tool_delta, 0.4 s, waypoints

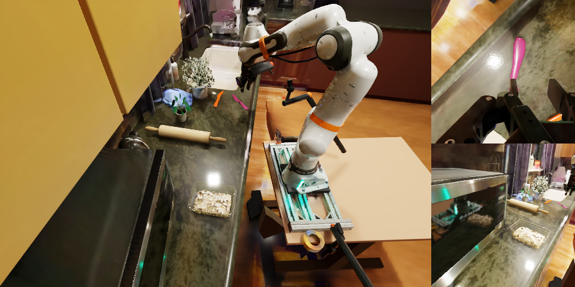R 166 714 1094, -3 100 3, -83 -1 -56, 40. Camera 841, 0 73 69, 100 0 0

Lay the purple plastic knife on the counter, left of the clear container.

R477473507501504505499
